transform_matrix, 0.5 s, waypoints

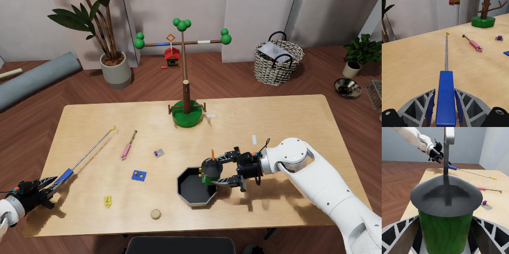R 402 -75 148, -5 94 -35, 100 5 0, 56. L 414 462 51, 77 -46 -45, -52 -85 -3, 22. Camera 5 -15 974, 57 1 -82, 1 -100 -1
right matrix: -0.016 0.999 -0.049 0.402 0.348 0.052 0.936 -0.075 0.937 -0.002 -0.349 0.148; gripper: 0.056
left matrix: 0.369 -0.520 0.771 0.414 -0.251 -0.854 -0.456 0.462 0.895 -0.025 -0.445 0.051; gripper: 0.022

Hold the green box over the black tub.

right matrix: -0.016 0.999 -0.049 0.401 0.349 0.052 0.936 -0.075 0.937 -0.003 -0.349 0.147; gripper: 0.016
left matrix: 0.394 -0.503 0.769 0.407 -0.206 -0.864 -0.459 0.466 0.896 0.022 -0.444 0.028; gripper: 0.000
